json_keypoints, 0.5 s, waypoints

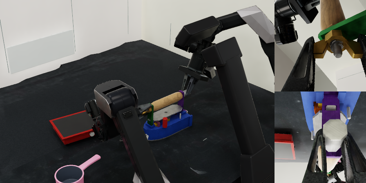R 323 -123 127, 4 44 -90, -100 8 -1, 20. L 338 62 119, -6 -100 0, 44 -3 -90, 46. Camera -491 881 843, 64 -60 -49, -68 -73 0
{"right": {"points": [318.3, -176.2, 234.7, 343.3, -124.8, 127.3, 303.7, -121.8, 126.9]}, "left": {"points": [344.6, 181.7, 119.2, 352.2, 61.0, 89.8, 323.0, 62.8, 148.8]}}

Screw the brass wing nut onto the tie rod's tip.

{"right": {"points": [317.9, -176.1, 234.7, 337.3, -124.5, 127.1, 307.8, -122.4, 126.8]}, "left": {"points": [345.2, 181.7, 118.8, 354.5, 60.7, 85.0, 320.9, 63.1, 153.7]}}
